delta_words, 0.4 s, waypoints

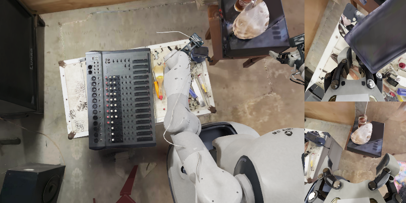R 564 1038 372, -27 57 78, 94 -2 34, 126. L 182 1260 409, 31 84 44, 69 12 -71, 8. Camera 1275, 0 99 13, 100 0 0

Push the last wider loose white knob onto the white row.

L up 2 away 1 tipaway 0 close 8
